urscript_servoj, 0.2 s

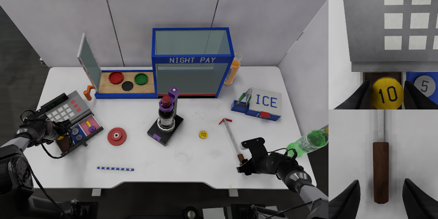R joints -9 75 -20 8 29 -32, 187 -320 49, 23 7 -97, 26 -97 -1, 46. L joints 19 94 -44 14 26 -32, 294 440 64, 26 21 -94, 65 -76 0, 35. Camera -4 -9 855, 47 2 -88, 2 -100 -1
servoj([-0.1631, 1.3053, -0.3453, 0.1317, 0.5033, -0.5593]) # right
rq_move(137) # right
servoj([0.3348, 1.6383, -0.7644, 0.2378, 0.4504, -0.5577]) # left
rq_move(165) # left

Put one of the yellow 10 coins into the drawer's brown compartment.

servoj([0.3434, 1.6278, -0.7504, 0.2552, 0.4387, -0.5710]) # left
rq_move(180) # left
